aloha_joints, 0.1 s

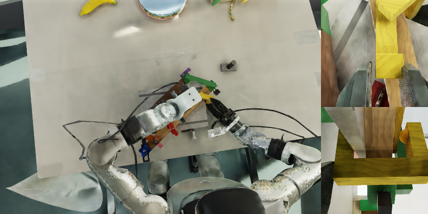R joints -42 -68 84 -14 -25 15 -45, 295 -89 79, 77 63 1, -1 0 100, 69. L joints -90 56 -80 -13 -92 40 4, 295 -5 113, 30 -56 -77, -89 -46 -2, 18. Camera 176 101 833, 16 -2 -99, -10 -99 0
[-1.577, 0.983, -1.397, -0.228, -1.613, 0.701, 0.064, 0.22, -0.726, -1.184, 1.471, -0.251, -0.435, 0.269, -0.778, 0.84]

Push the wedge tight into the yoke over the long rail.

[-1.585, 0.937, -1.387, -0.229, -1.696, 0.717, 0.161, 0.00, -0.726, -1.184, 1.471, -0.251, -0.435, 0.269, -0.778, 0.34]
